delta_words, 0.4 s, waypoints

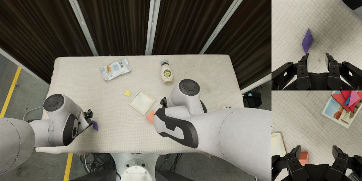R 171 784 213, 0 100 0, 69 0 -73, 69. L -282 807 167, 0 100 0, -76 0 -64, 36. Camera 866, -1 92 40, 100 1 0

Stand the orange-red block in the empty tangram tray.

R left 83 down 5 near 9 tipnear 1 ccw 4 close 1 L right 42 down 22 near 3 cw 27
